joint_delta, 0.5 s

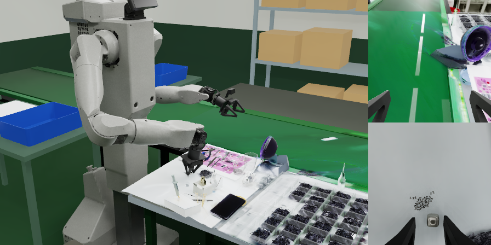R joints -48 -35 83 96 24 10 79, 424 -23 13, -24 8 -97, 33 94 0, 31. L joints -32 14 26 -123 19 27 15, 428 439 173, 94 0 -35, 0 -100 -2, 89. Camera 1367 -1445 880, -53 77 -34, 82 57 0

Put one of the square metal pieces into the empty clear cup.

R495503498499496496504469
